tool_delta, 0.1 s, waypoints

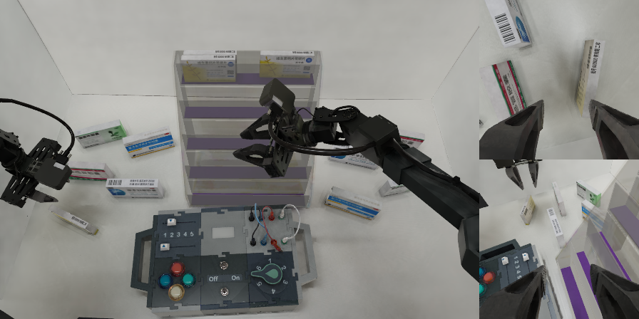R 5 578 362, -84 51 17, 28 14 95, 42. L -413 727 339, 21 98 -1, -37 7 -93, 42. Camera 862, 0 87 50, 100 0 0

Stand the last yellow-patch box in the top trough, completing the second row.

R512494510511508490502 L486523516497490503501
